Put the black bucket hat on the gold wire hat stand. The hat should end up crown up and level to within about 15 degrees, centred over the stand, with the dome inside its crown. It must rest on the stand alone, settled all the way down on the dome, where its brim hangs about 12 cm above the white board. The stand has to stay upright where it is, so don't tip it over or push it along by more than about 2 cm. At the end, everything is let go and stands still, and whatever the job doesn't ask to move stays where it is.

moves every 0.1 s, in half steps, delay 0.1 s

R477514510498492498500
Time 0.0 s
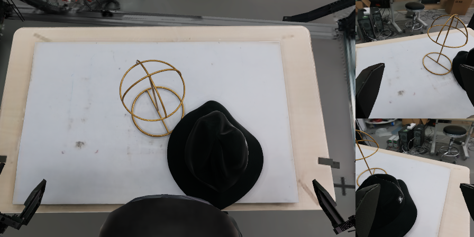C573 R572628261464527589593502537082e559629189 L433632262535526590593495465082e449639199

R454526520496484496500
R434536528496478494500
R426540528495474492500
R426542528495474492500
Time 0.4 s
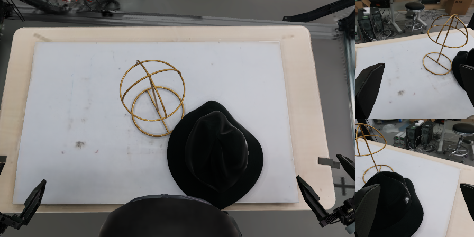C573 R564632264457530585590502544082e559630190 L433632262535526590593495465082e449639199

R449528518496482494500
R449530518496484494500
R444536521496482494500
R432544526496476494500
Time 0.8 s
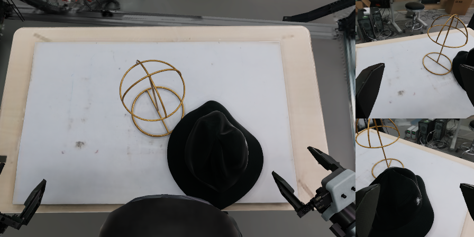C573 R555639268449534579584501554082e558632192 L433632262535526590593495465082e449639199

R451532516498482496500
R455536514496484496500
R453538516497484494500
R449540518497482494500
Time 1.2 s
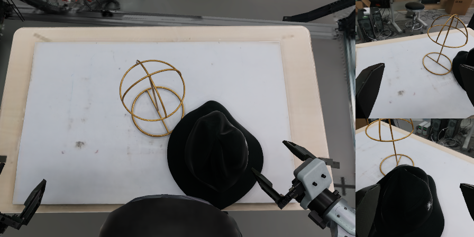C573 R547645271442537573578501562082e558634195 L433632262535526590593495465082e449639199

R455536516498484496500
R469524511498488498500
R475518508498490498500
R476516506498492498500
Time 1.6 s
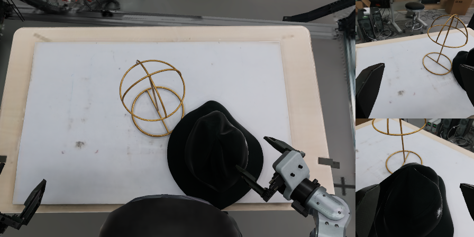C573 R540651274437539567573501568082e558636199 L433632262535526590593495465082e449639199

R478514506500492498500
R480512506500492498500
R483508508502494498500
R482508506502494498500
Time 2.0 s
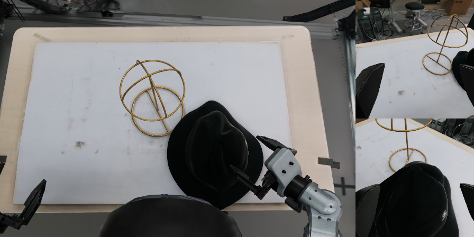C573 R538654275435541564571501570082e558636200 L433632262535526590593495465082e449639199

R484508505
R484506505500494500500
R486504505
R488500503
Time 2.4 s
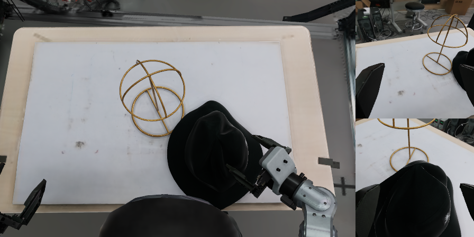C573 R536655275434542563570501572082e558637201 L433632262535526590593495465082e449639199

R492498503
R494496503
R494496503
R494496501
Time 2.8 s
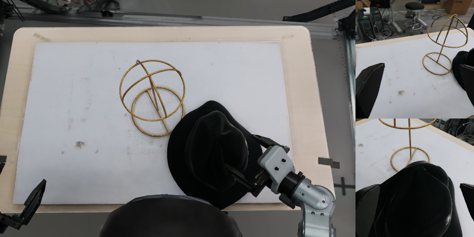C573 R535656275434542562569501572082e558637202 L433632262535526590593495465082e449639199

R494496501
R496496502
R496496502
hold
hold
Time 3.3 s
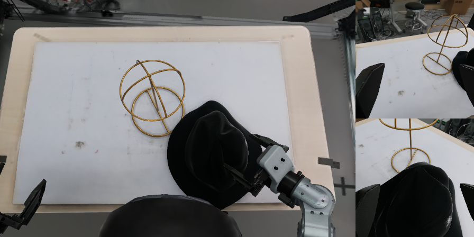C573 R535655276434541562569501573082e558637202 L433632262535526590593495465082e449639199

hold
hold
R489510509502500498495
R478520520502500498495
R465534531500500500492
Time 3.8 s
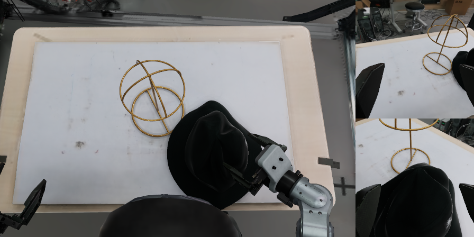C573 R534656277434541563569500573079e558637203 L433632262535526590593495465082e449639199

R457544536498498500495
R457544534498498500492
R459542532498498498494
R466534525498500500492
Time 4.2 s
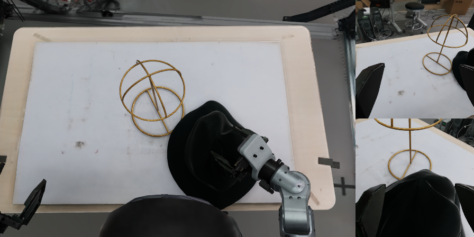C573 R527662283434541562568499573070e555640208 L433632262535526590593495465082e449639199

R470528523498500500495
R477520514498500500492
R483514510500500500494
R490506503500498500460
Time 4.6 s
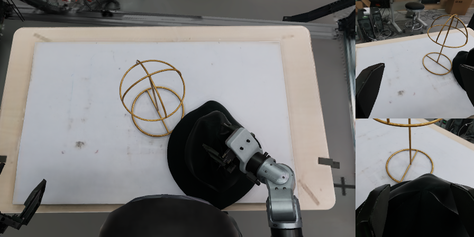C573 R523666287434542562569499573060e553641212 L433632262535526590593495465082e449639199

R492502503500498502460
R494500503500498502460
R494500501500498502474
R496500500500498502485
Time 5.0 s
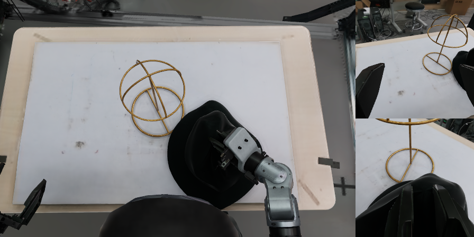C573 R522667287434543562569500573015e552642213 L433632262535526590593495465082e449639199

R496500500500500500486
R496500500502500500486
hold
R500488502
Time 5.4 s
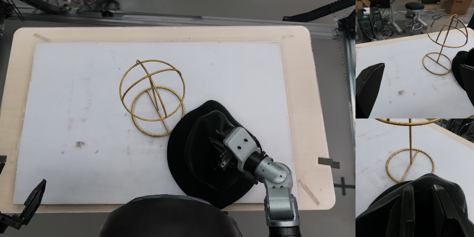C573 R522667287434542562568499573014e552642213 L433632262535526590593495465082e449639199

R504478504
R511456509
R517440513
R519432514
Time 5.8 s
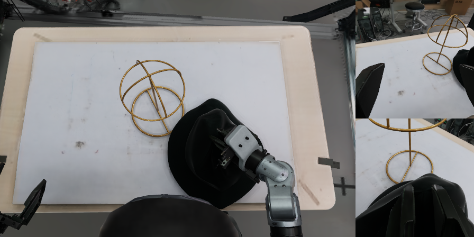C573 R523663288434543562568499573014e553641214 L433632262535526590593495465082e449639199

R517432513
R513454509
R508476503
R504492502
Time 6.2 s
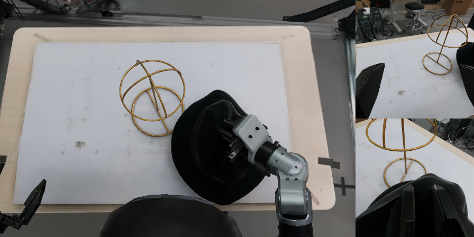C573 R525654290434543562568499573014e555641217 L433632262535526590593495465082e449639199

R502492502
R502492502
R502492502
R502494502
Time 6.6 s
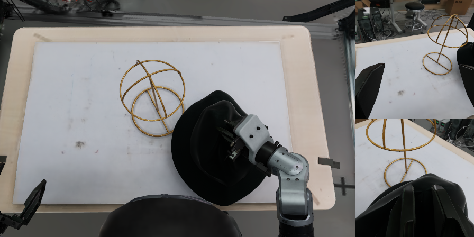C573 R525654290434543562569499573014e555641217 L433632262535526590593495465082e449639199

hold
hold
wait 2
R515476509500496500490
R527454516500492500490
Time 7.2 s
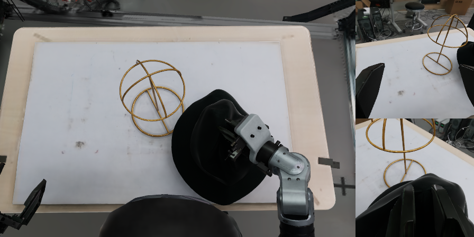C573 R526653290434542562568499573014e556640218 L433632262535526590593495465082e449639199

R544432524500490500490
R546424524498488500490
R547408530496488500490
R545398532494488503490
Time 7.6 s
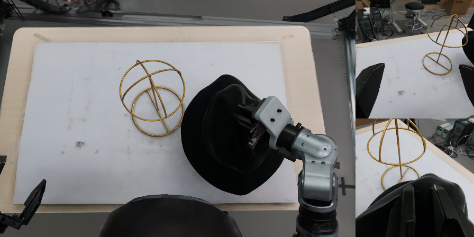C573 R532639295430542557561495579014e563635228 L433632262535526590593495465082e449639199

R527388532494490504490
R513388531494492504490
R485388531494494504490
R469396531492494503490e506406570
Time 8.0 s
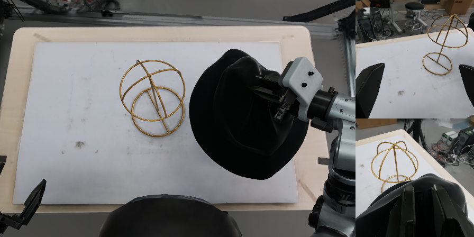C573 R535617301425541552554494584014e569622243 L433632262535526590593495465082e449639199

R440410531490496503490e486412567
R428424532488498503490
R422452529490500503490
R428476528490504501490
